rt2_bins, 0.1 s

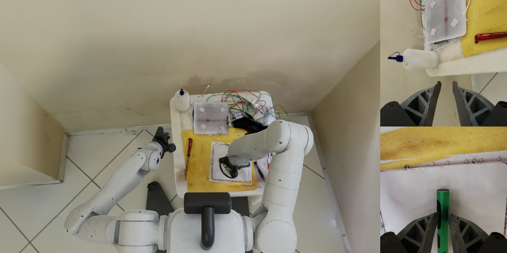R 316 -162 36, 0 0 -100, 16 99 0, 16. L 436 156 194, 69 -24 -68, -70 2 -72, 21. Camera -14 34 1295, 41 1 -91, 1 -100 -1

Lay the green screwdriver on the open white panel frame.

0 128 128 128 128 128 129 255 128 128 128 128 128 128 188
